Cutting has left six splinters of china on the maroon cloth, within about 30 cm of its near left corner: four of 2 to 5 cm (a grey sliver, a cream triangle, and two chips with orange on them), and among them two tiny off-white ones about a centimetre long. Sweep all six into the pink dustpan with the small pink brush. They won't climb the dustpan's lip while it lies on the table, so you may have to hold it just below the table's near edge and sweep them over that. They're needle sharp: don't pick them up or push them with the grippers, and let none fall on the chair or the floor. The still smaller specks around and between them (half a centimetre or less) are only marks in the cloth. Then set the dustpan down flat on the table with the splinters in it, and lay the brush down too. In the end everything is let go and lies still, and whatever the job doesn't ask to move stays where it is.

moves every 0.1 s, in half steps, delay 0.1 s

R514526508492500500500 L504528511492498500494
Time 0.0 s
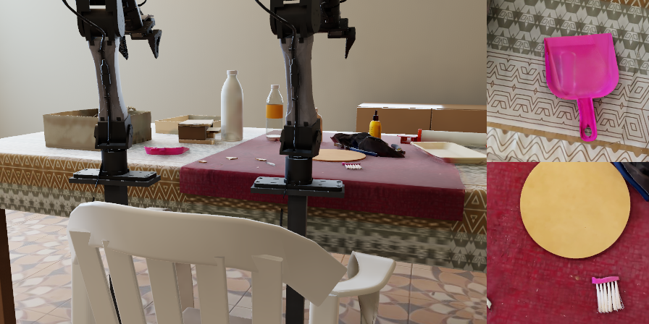C511 R557491581511587548598499480094 L423490608511586550598499480094

R529550515481500497500 L510554522484496501494
R541574523475498497500 L515578534478494502500
R541564523477498496500 L515564536484494501500
R541564515478496494494 L516558530486492501492
R541564511478494494494 L519556523488490500492
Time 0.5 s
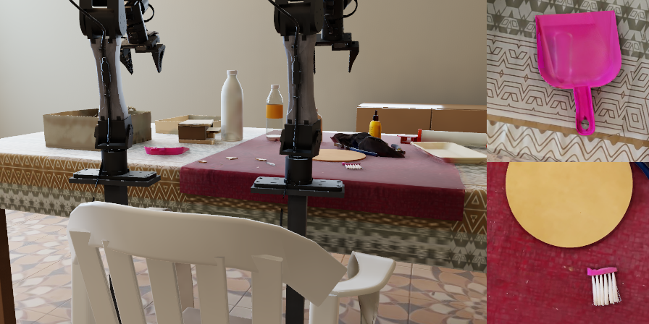C511 R561501583510592538598498480094 L425501611511592539598497481089

R542578506473494495500 L524568520484490501500
R536568507475494497500 L519558517486492501500
R535570502475492497500 L521558512484490503493
R533572494475490499500 L522560508484490503493
R534584487469490500500 L525572503481490506500
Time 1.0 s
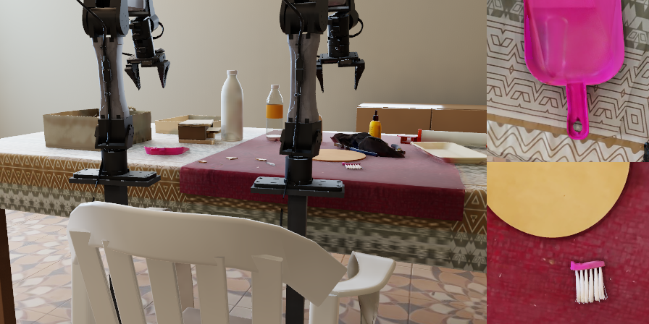C511 R567515585509597523598494484089 L429514614508596528599496485077

R529570491476490501500 L519560503485492505500
R526570487474490501493 L516562499485492505493
R525572479472488501493 L515566495483490507493
R526584475468488504500 L519580490479490508500
R522592467465488507500 L515588485475492509493
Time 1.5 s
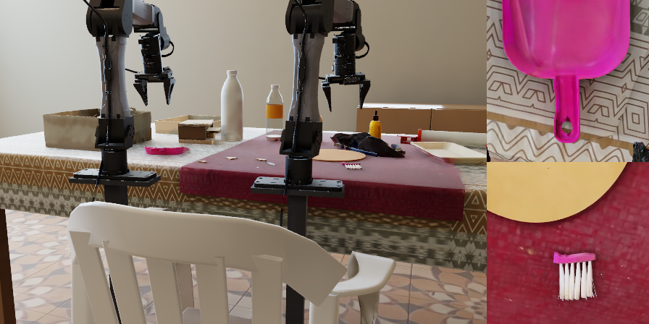C511 R572529584507599507599494490083 L433527613504599515599497489069

R520590466465488507500 L510590480476492511493
R518582464465488507500 L506584477476494511500
R511556471474490505500 L503556483483496507500
R506548468472492505493 L497546482484498503494
R502542467471494506493 L494540479484500501493
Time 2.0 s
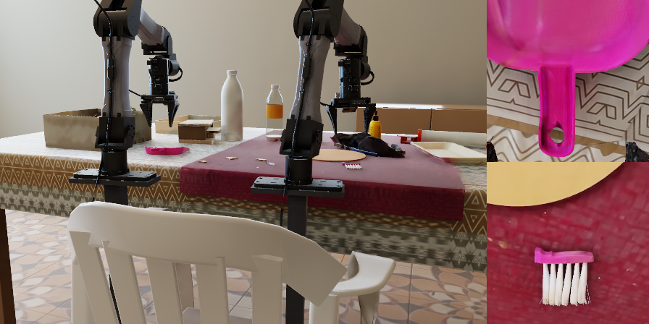C511 R575544580504599490600496496081 L435543610500600501600500491061

R498544466467494508500 L491546471480500502500
R495542464467494510500 L492544469480502500500
R494524469473494507500 L494530477484500499500
R492516471475496507500 L494518481487502498500
R491514473473498507500 L497512482489502498500
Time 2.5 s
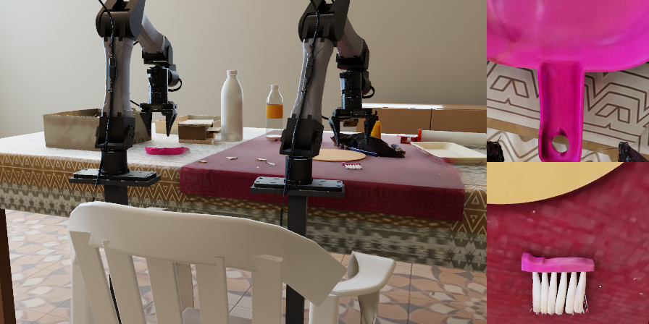C511 R576552578502598479600497498077 L434550607498600494600501492056

R489514474471500508500 L498512480490502500500
R489510474472500505500 L498510480488502500500
R485506474474502505495 L499508482490504500500
R483504477474502505495 L499508482490502500500
R486506478475502507500 L499506484492502500500
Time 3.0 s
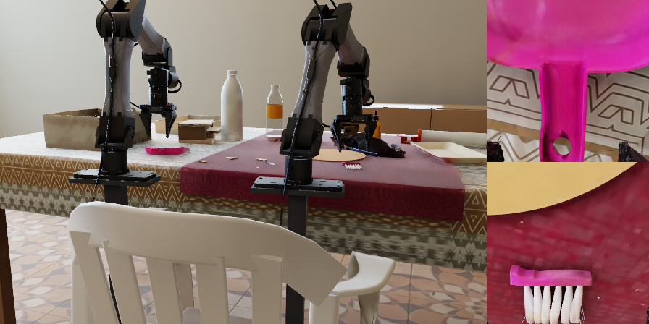C511 R577556578502596472600498498074 L433551607498600493600502492056

R485502476477502506500 L499506484492504500500
R485494472481502506500 L499506484492504500500
R483488473483502505500 L499506482490502500500
R483488473483500505500 L499506482490502500500
R483488473483500505500 L499504482490502500500
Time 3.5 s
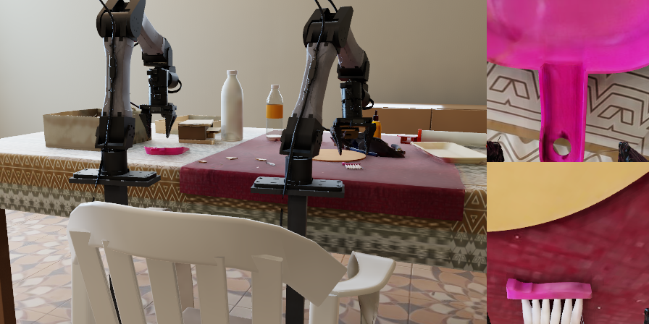C511 R577558578501595469600498497073 L433551607498600493600502492056

R483488473483500505500 L499506482490504500500
R483488473483500505500 L499504482492504500500
R483488473483500505500 L499504482492502500500
R483488473483500507500 L499506482490502500500
R483488473483500507500 L499504484492504500500
R485488474485500507500 L499504484492502500500
R486490478485500505500 L499504484492502500500
R488492478487500505500 L499504484492502500500
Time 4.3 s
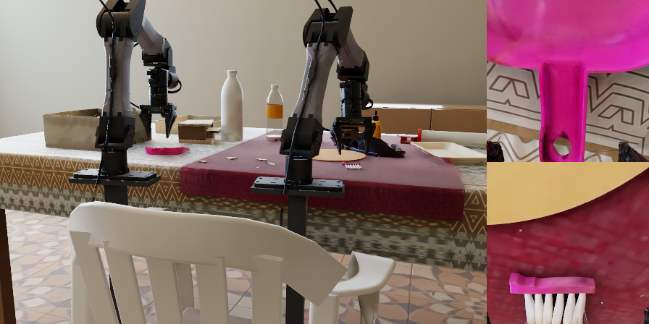C511 R577558578501595468600498497073 L433551607498600493600502492056

R488492478487500505500 L499504484492504500500
R488492478487500507500 L499504484492504500500
R488492478487500507500 L499504484492502500500
R488492478487500507500 L499504484492502500500
R488492478487500507500 L499504484492502500500
R488492478487500507500 L499504484492502500500
R488494480487500505500 L499504484492502500500
R491496483491500504500 L499504484492502500500
R494498489493500503500 L499504484492502500500
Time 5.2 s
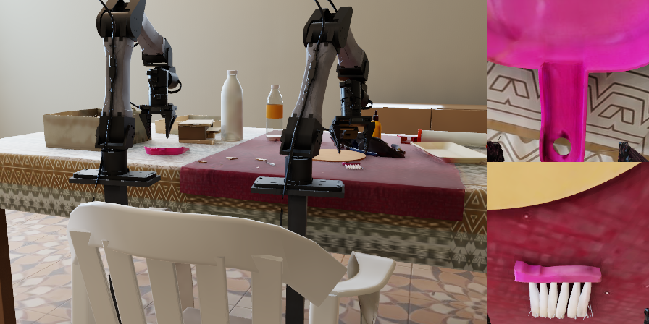C511 R576557576500594465600499497073 L433551607498600492600502492056

R495498493 L499502486492502500500
R495498495 L500502488494502499500
R495498495 L500500488494500499500
R497498494 L500500490
R497498494 L500500490
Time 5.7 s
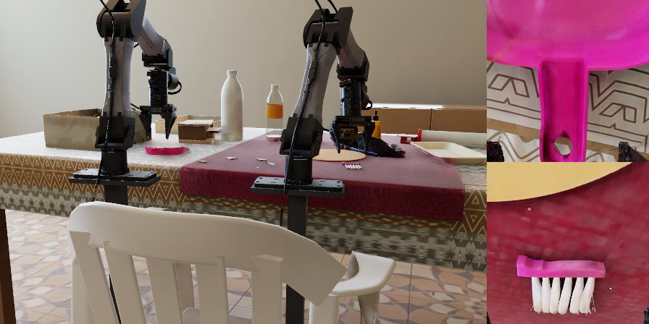C511 R576557575499593463600500497073 L433551606498600491600502491056

R497498496 L500498490
R497500496 L500498490
R497500496 L500498490
R497500496 L500498490
R497500496 L500498490
R497500494 L500498490
R495500495 L500498490
R497498494 L500498492
R497500494 L499498494
R495500495
R495500495
R497500494
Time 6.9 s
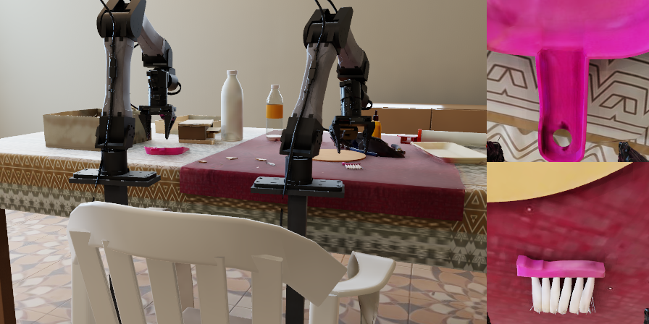C511 R576557575499593463600500497073 L433551605498599489600501491056

R497500494
R495518493486500501500 L500518500
R494532491476500501500 L500532498498502500500
R494538489472500501500 L502540498
R494528489476500501500 L503540507
R498510488484500499500 L505532513506500497500
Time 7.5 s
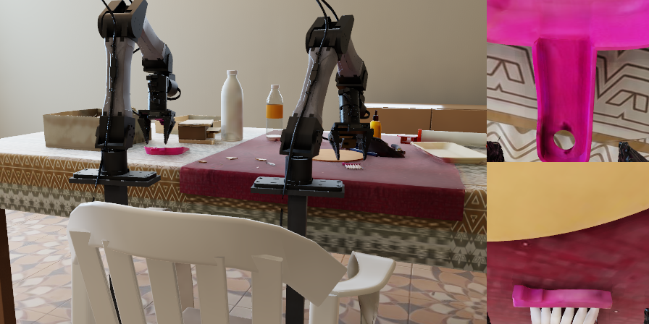C511 R575563575498589455600500497073 L432555602497599484600502491056

R498502490489500498500 L505528517507500497500
R498500490490500500500 L505526517506500499500
R496504489490500502500 L505526515506502499500
R494502491490500502500 L503518516506502499500
R494500489492500501500 L503518514506502499500
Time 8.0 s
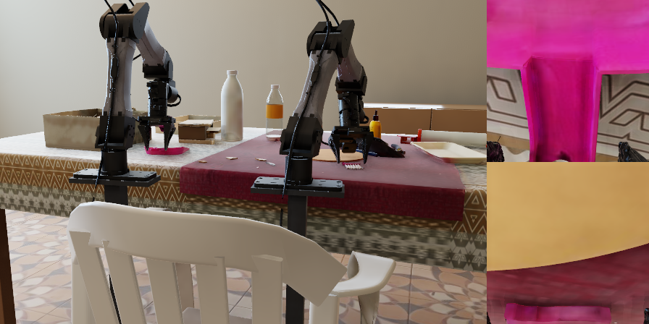C511 R576564575499587451600499497073 L433560602497598483600501491056

R494496491494500501500 L503518514506500499500
R494496491494500501500 L503520514506500499500
R494496491494500501500 L503516514506500499500
R494496491494500501500 L503510514506500499500
R494496491494498501500 L503506514508500499500
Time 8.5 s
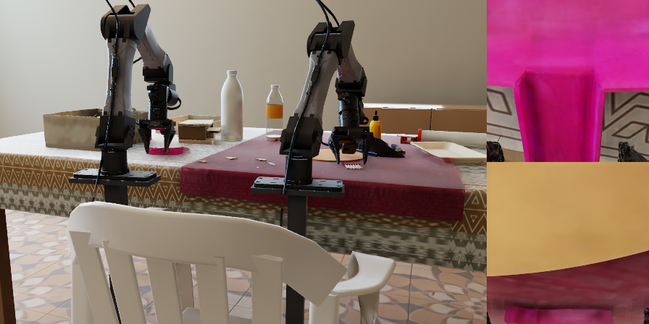C511 R576564575499587451600499497073 L433562602497598482600501491056

R494496491494498501500 L502506512506500499500
R496498491 L502506512506500499500
R497498493 L503506514506500499500
R497498493 L502506512506500499500
R497498493 L503504514506500499500
R497498493 L503504514506500499500
R497498493 L503504514506500499500
R497498493 L503504514506500499500
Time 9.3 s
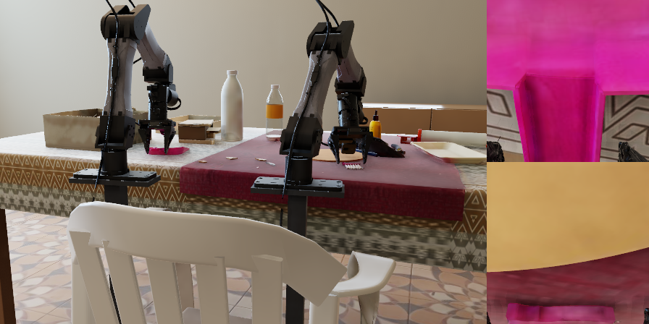C511 R575564575499586450600499498073 L433562602497598482600501491056

R497500494 L502504512506500499500
R497500496 L502504512506500499500
L501504508
L501504506
L501502504
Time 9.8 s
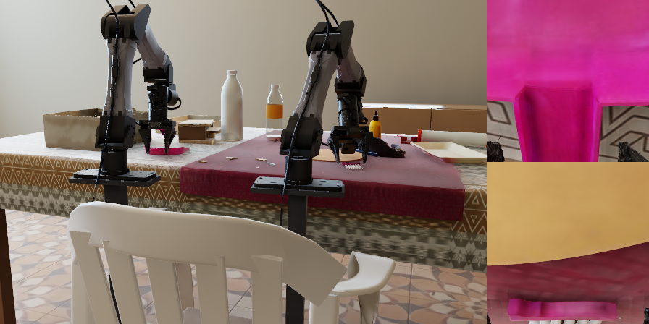C511 R575564574499586449600499498073 L433562603498599484600501491056

L501502504
hold
hold
hold
hold
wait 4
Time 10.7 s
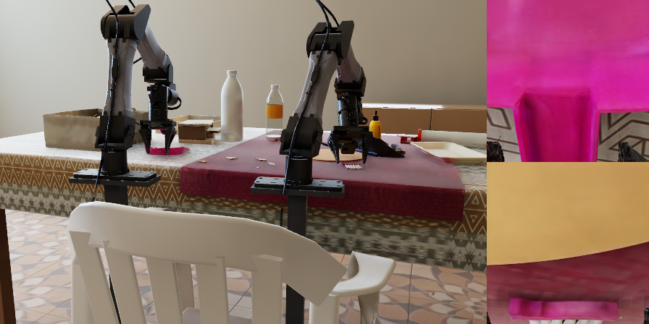C511 R575564574499586449600500498073 L433562603498599485600501491056

hold
R499508496498500502493 L500502498500500500492
R497514494494500503493 L500502498500500500492
R497518494493500503490 L500500498500500500489
R497518493493500503493 L500498500500500500492
R496516499497502505460 L500498502500500500460
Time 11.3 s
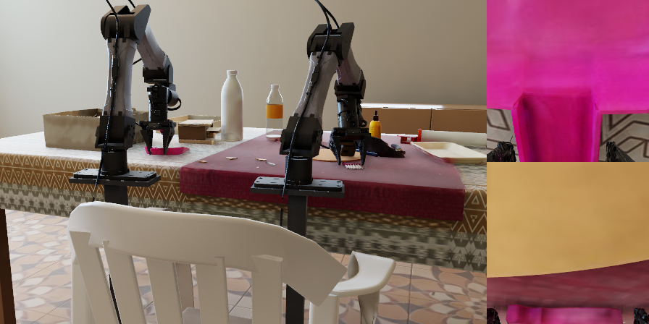C511 R575565573499584446600500499062 L433563603498599485600501491043

R496516503501502504460 L500498502500500500460
R495516505503504506460 L500498502500500500475
R495516505503504506460 L500498502500500500475
R495516505503504506460 L500498502500500500475
R496490513521504504490 L509470492509500502490
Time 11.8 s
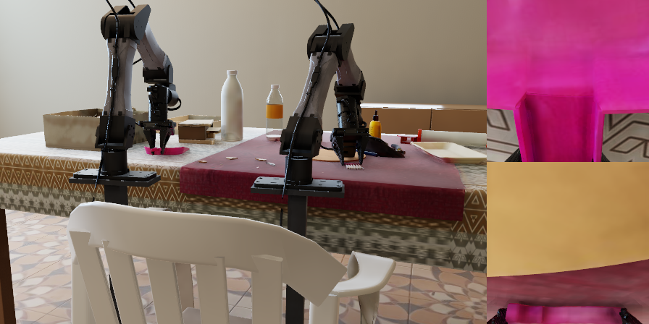C511 R575565572500583444600499499049 L433563603498599485600501491026

R497462519537504503490 L515442485515500503490
R484444521547506501490 L540436476525502501490
R478428533556508496490 L561438468532504498490
R479434539556508494490 L562456464528502499490
R472446536552508494490 L562474462526498497490
R467456533550510497490 L561480466526496497490
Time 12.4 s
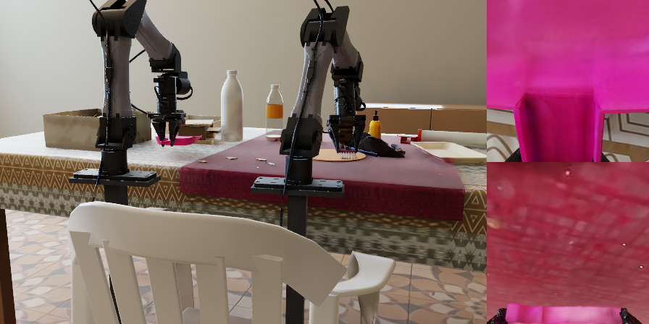C511 R571555572499591459600499496049 L443556597500600496599500484026

R462456534550510497490 L564482461526496497490
R474464537544508496490 L545480479524494498490
R473460540546510495490 L543480478524492498490
R471460538546510495490 L543482471526492495490
R462454536550510497490 L553482455526496495490
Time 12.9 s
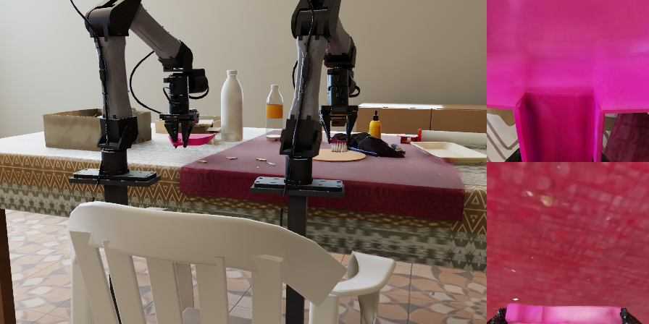C511 R564549571499597474600499492049 L454555587500600503598500480026

R473458538546508495490 L540480472523494494490
R469458540546510497490 L536480473523492494490
R463458540548510497490 L536482463523492494490
R452450538552512496490 L543484445523496494490
R465454539546510497490 L532482465521494492490
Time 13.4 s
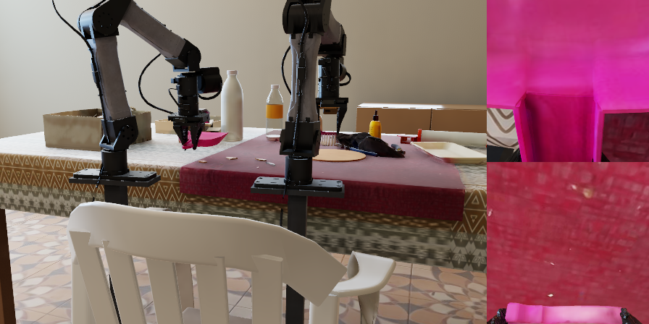C511 R556543571500599489599498487049 L462555575501600509597501474026

R463452542548510495490 L524484467519490492490
R458454538546512493490 L520486457519490494490
R445448535549512491490 L527486438519496494490
R462452538545512491490 L520486457517494493490
R458456534542514494490 L517486462515490495490
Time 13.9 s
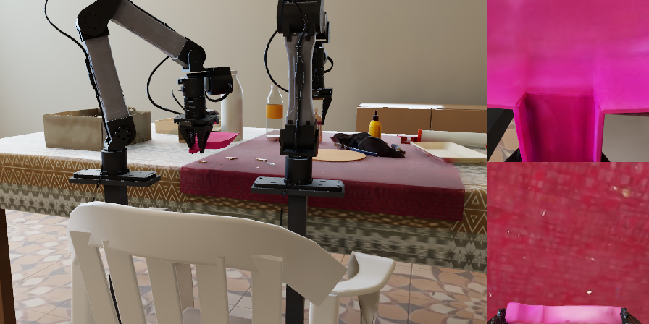C511 R546536571504600505599497484049 L469555561503599514595502468026

R447460530538516495490 L518486456516490497490
R430458525538514495490 L523486437514496501490
R454460527536514497490 L515486459513492502490
R458460528532518498490 L518490464511490496490
R454460525528518497490 L527492458512490490490
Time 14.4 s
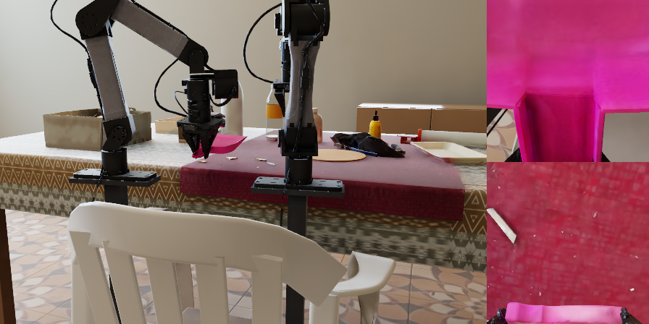C511 R533531571507599515598496481049 L472556549502599516594504465027

R433454525530516496490 L538496440512496486490
R448452524528514499490 L536496453510494486490
R448450528531518500490 L526504456510490486490
R442452529533520500490 L515512452510490486490
R426454528532516498490 L507522440510492488490
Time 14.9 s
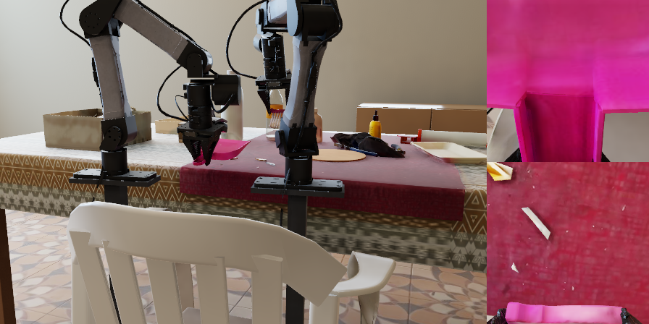C511 R522528570512597519597493477049 L474558537503598518593504463027

R445460531529516501490 L502520459508490490490
R447460530529520503490 L495526462508488490490
R440456530529520503490 L490532459508488488490
R420452527531516502490 L483540444508490488490
R440458528529514505490 L493528463506490489490
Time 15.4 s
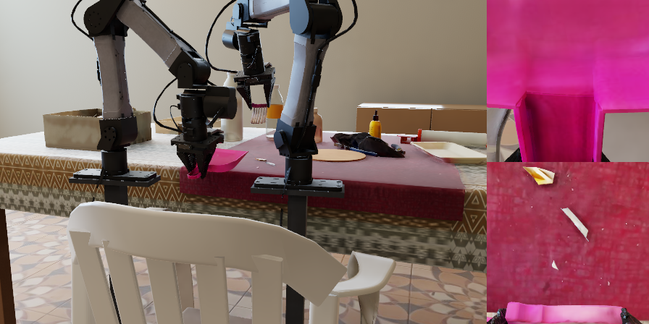C511 R510525570517595525596490474049 L472564526504598519592504462027

R444460525528518507490 L498532470506486489490
R446460524528518509490 L501538473504486487490
R436458526528514509490 L496546470504490491490
R448464524524512510490 L498534478504492489490
R468468522522512510490 L510528488504492489490
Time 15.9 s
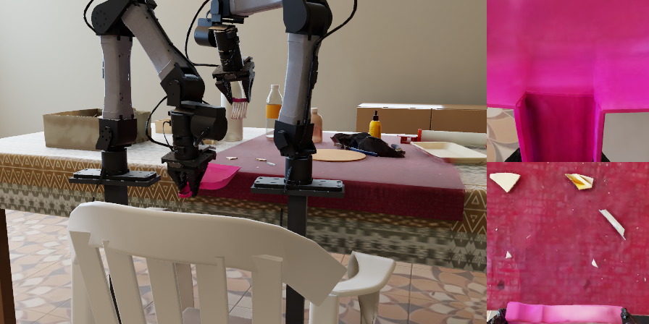C511 R496521571519593533595491470049 L467573517503598520593505463027

R480472522520510510490 L512526500502492489490
R482472522518506511490 L511526506504494491490
R480474522516504511490 L510522508504496491490
R480474522516502511490 L512518508504496491490
R479474520516502511490 L512514508504496491490
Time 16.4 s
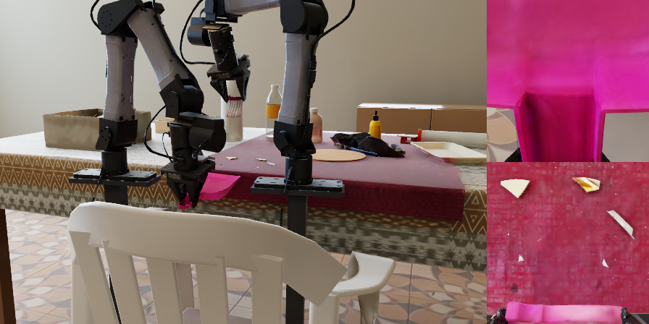C511 R494520571520592535594492466049 L468579515504598519593504464027

R482474522514502512490 L511508514505496493490
R484474521514502512490 L512502520503496493490
R486476521514502512490 L513498524503496493490
R486478521514502512490 L510498519503498495490
R486478521514500512490 L508496511505502495490
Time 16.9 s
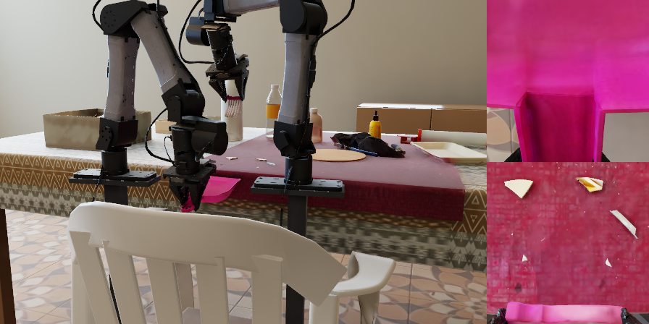C511 R493520571520591535594493465049 L469581517504598519594502467027

R486478521514500512490 L507494507505502495490
R486478521514500512490 L505494507505502495490
R486478521514500510490 L505494507505502495490
R486478521514500512490 L505494507505502495490
R486478521514500510490 L505494507505502495490
R486478521514500512490 L506494509505502495490
R486478521514500512490 L506494509505502495490
R485478519514500512490 L505494507
R485478519514500512490 L505494507
R485478519514500512490 L505494507
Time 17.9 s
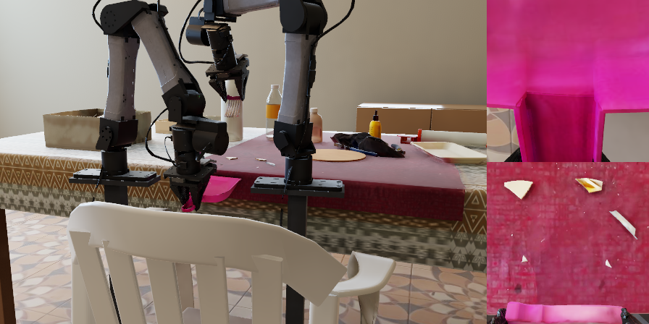C511 R493520571520591535593493465049 L469581517505598519594502466027

R485478519514500512490 L505494507
R468498535512488510490 L507494513
R452520548510476510490 L510494519
R446532549506470509490 L510494519
R443550552503462504490 L512490522
R437562555498454500490 L515488524
R431566558498450500490 L515484526
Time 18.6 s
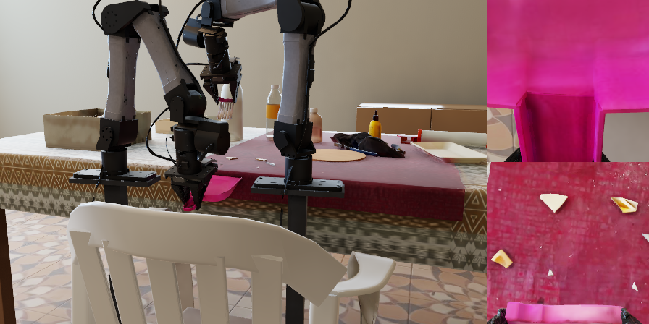C511 R486523577513590541597496478049 L469581520504598520594503466027

R430566562500446502490 L517480523
R428566560501444504490 L514482522
R426564561501442504490 L512486522505502495490
R419552568503442506490 L511488524507502495490
R416540571506444509490 L511488524509502496490
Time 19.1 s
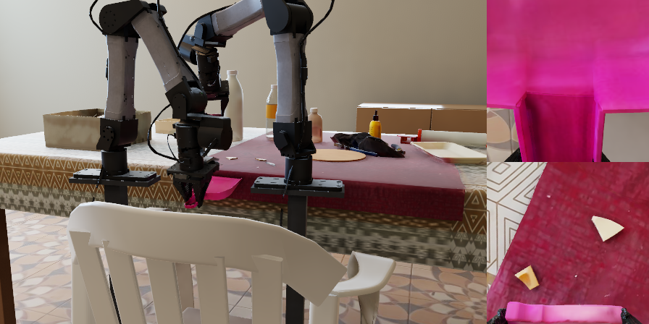C511 R476534587504590542599492507049 L470580520504599516594502466027

R431524558506456511490 L511488524509502496490
R430522558508456511490 L511490524509500496490
R424524563508452511490 L511490524509502496490
R424546561505448507490 L511490524509502496490
R431564556501446504490 L511490524509502496490
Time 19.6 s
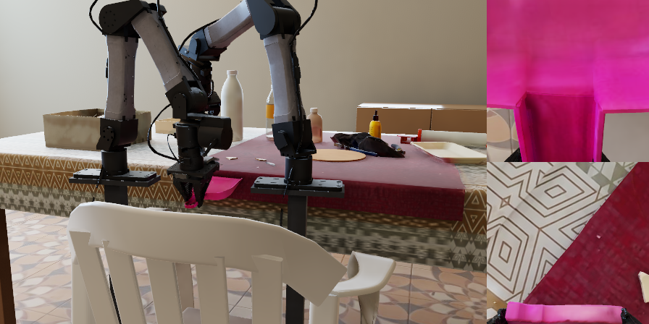C511 R467543595494591542594491533049 L470580520504599516594502466027

R447548541501456506490 L511490524509502496490
R459530522506470511490 L511490524509500494490
R467514506512484518490 L511490524509500494490
R486520488511490516490 L511490524509500494490
R502520477508494513490 L511490524509500494490
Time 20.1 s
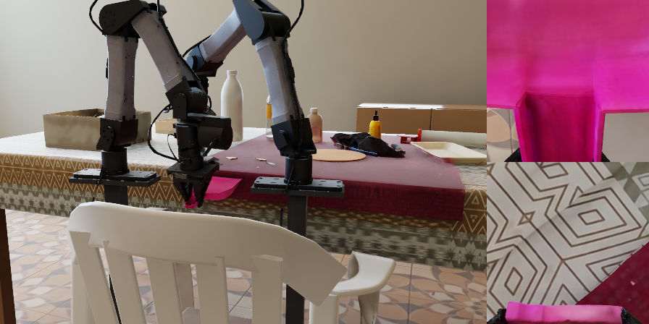C511 R463553598489591540587489548049 L470580520504599516594502466027

R507502464510494512490 L511490524509500494490
R517504448505496507490 L511490524509500494490
R527506430 L511490524509500494490
R534508422498500502490 L511490524509500494490
R534508431 L511490524509500494490
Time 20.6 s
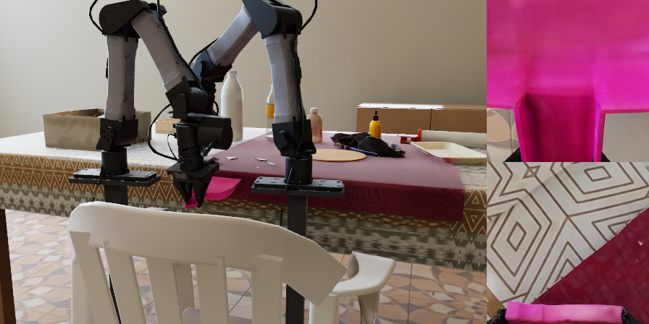C511 R467554589486589544586489549049 L470580520504599516594502466027

R538510430496504499490 L511490524509500494490
R543514427493506497490 L511490524509500494490
R552516419491506494490 L511490524509500494490
R541516439491506496490 L509490525511502496490
R536514432481508495490 L509490525511502496490
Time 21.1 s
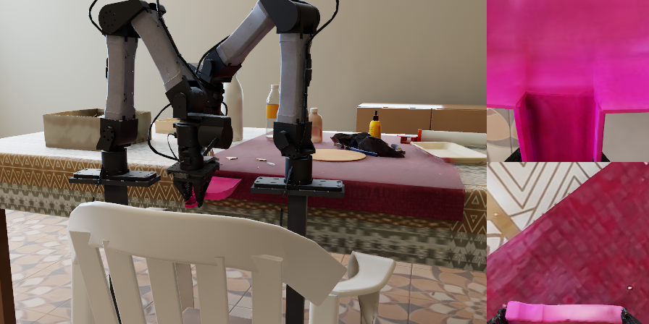C511 R473554577487589544587489548049 L470580520504599515594501466027

R530512421471512495490 L509490525511500496490
R535514404461510489490 L509490525511500496490
R538516397454510484490 L509490525511502496490
R535484426465508488490 L509490525511500496490
R530452454476508490490 L509490525511500496490
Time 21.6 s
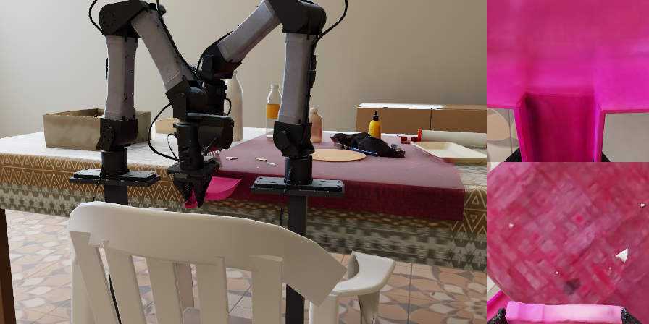C511 R477555565494594533589490545049 L470580520504599515594501466027

R519432480489506498490 L509490525511500496490
R512442518499514504490 L509490525511500496490
R517468548501522504490 L509490525511500496490
R520488572505528503490 L509490525511500496490
R515498556502522502490 L509490525511500496490
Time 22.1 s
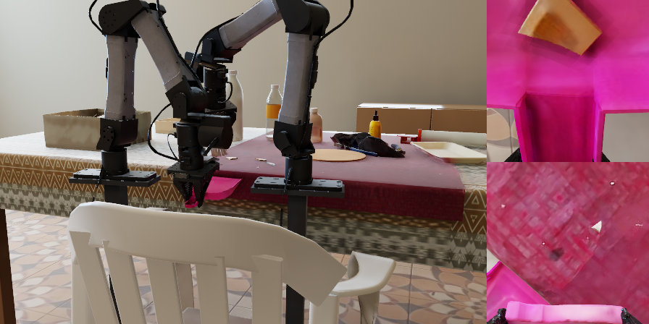C511 R480546567498595530592490538049 L470580520504599515594501466027

R511498561505520503490 L509490525511500496490
R509490571509524506490 L509490525511500496490
R510484588512528508490 L509490525511500496490
R512486595514530510490 L509490525511500496490
R513488599514530510490 L509490525511500496490
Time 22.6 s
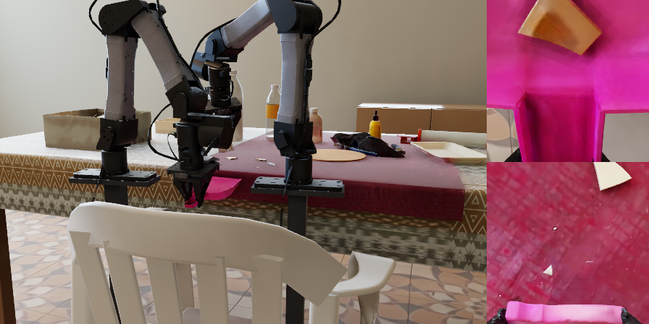C511 R485545578504595532597488523049 L470580520504599515594501466027

R512492593514528510490 L509490525511500496490
R512494597516530509490 L509490525511500496490
R513498599516530509490 L509490525511500496490
R512498595516530507490 L511490524511500496490
R515500599516530509490 L509490525511500496490
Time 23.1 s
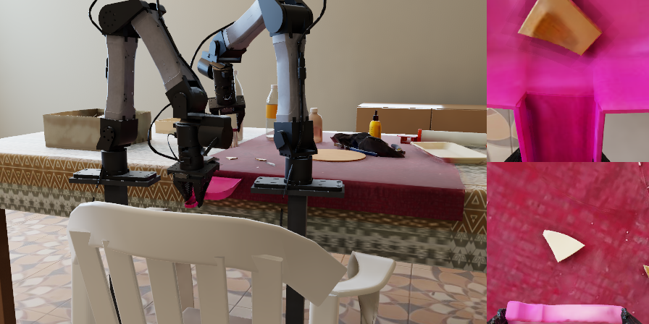C511 R489545594509593536599489504049 L470580520504599515594501466027

R515502601518532509490 L509490525511500496490
R516504597516530509490 L509490525511500496490
R517508601518532507490 L509490525511500496490
R519508602518532507490 L509490525511500496490
R519508598518530507490 L509490525511500496490
